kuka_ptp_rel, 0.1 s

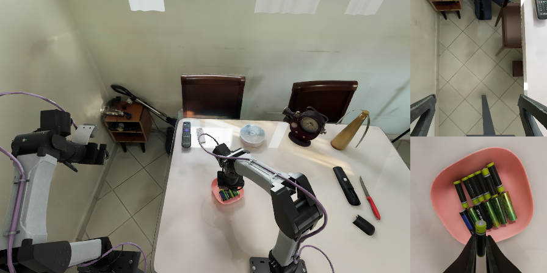R joints 32 102 72 -56 2 30, 288 -135 82, 8 0 -100, 3 -100 0, 10. L joints 12 74 90 -78 5 12, 277 356 305, 48 1 -88, -1 -100 -2, 90. Camera -109 -49 885, 64 2 -76, 4 -100 0

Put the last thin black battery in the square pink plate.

R: PTP_REL {A1 0.73, A2 1.48, A3 1.90, A4 -0.26, A5 -0.25, A6 -2.26}
R: GRIP(4.1)
L: GRIP(89.6)
